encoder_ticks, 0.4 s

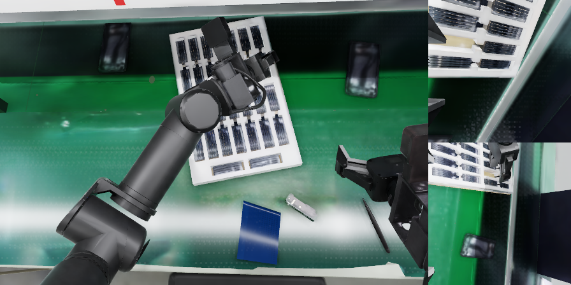R joints 21 -9 -9 -160 -21 80 -2, 362 -219 213, 80 14 -58, 15 -99 -2, 107. L joints -36 3 -36 -67 78 25 42, 604 -32 84, 65 -30 -70, 17 -84 51, 65. Camera 149 1 853, 31 9 -95, 3 -100 -8
2283,1943,1947,232,1813,2953,2024,107,1636,2084,1636,1285,2931,2328,2523,65

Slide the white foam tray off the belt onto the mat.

2283,1943,1947,232,1813,2953,2024,107,1607,2058,1622,1375,2913,2303,2476,65
